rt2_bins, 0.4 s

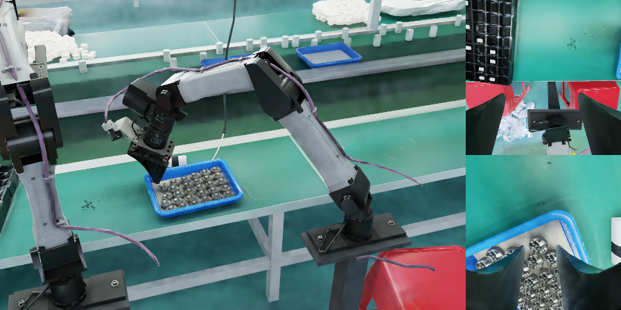R 308 84 53, 16 36 -92, 93 -38 1, 37. L 271 353 317, 47 1 -88, -1 -100 -2, 87. Camera -758 199 808, 80 -23 -55, -29 -96 -1

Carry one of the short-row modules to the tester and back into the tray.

0 128 128 127 127 129 128 147 128 128 128 128 128 128 0
